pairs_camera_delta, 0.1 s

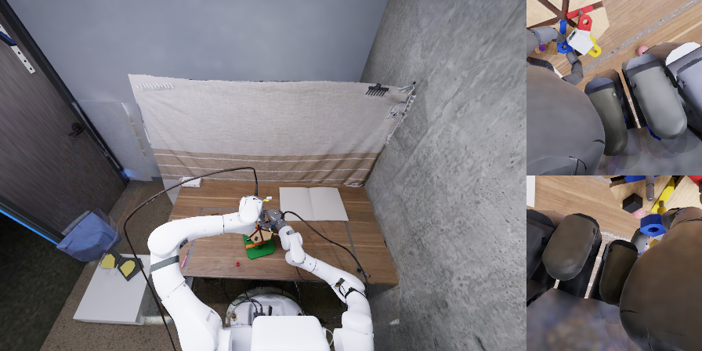R -3 260 1220, -55 40 73, -21 78 -59, 18, tips -12 -154 233, -9 -176 233, 4 -138 136, 28 -137 128, 36 -151 114. L -25 206 1080, -7 82 57, -27 -57 78, 92, tips -68 118 222, -69 224 220, -24 140 124, -1 144 121, 16 150 113. Camera 1317, 1 -67 -74

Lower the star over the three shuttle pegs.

R: position x=+1 y=+1 z=+3 rotation rx=+0.0 ry=+0.0 rz=-0.1 grip=-18 index index_x=+0 index_y=+0 index_z=+0 middle middle_x=+0 middle_y=+0 middle_z=+0 ring ring_x=+0 ring_y=+0 ring_z=+0 little little_x=+0 little_y=+0 little_z=+0 | L: rotation rx=+0.1 ry=+0.0 rz=+0.1 grip=+2 thumb thumb_x=+0 thumb_y=+0 thumb_z=+0 index index_x=+0 index_y=-1 index_z=+0
